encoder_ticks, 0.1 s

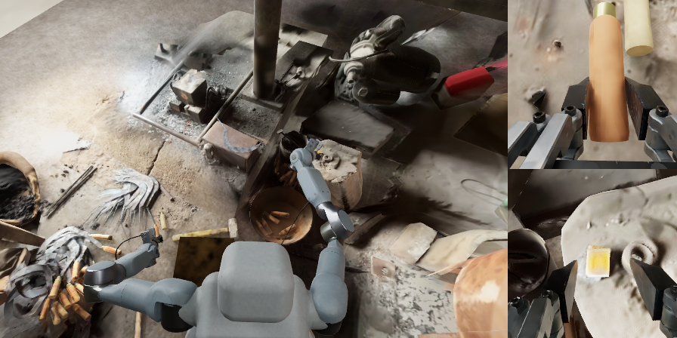R joints 1 72 -23 45 87 -21 62, 816 -344 383, 60 -47 -65, -61 -79 0, 48. L joints 36 -24 54 -69 -103 -7 -13, 423 554 53, 56 19 -81, 33 -95 1, 28. Camera -85 11 1614, 53 0 -85, 2 -100 2
2058,2868,1790,2563,3033,1813,2753,48,2455,1771,2662,1264,877,1968,1899,28

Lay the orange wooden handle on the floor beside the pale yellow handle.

2058,2868,1790,2563,3033,1813,2753,46,2469,1744,2664,1305,869,1955,1906,0
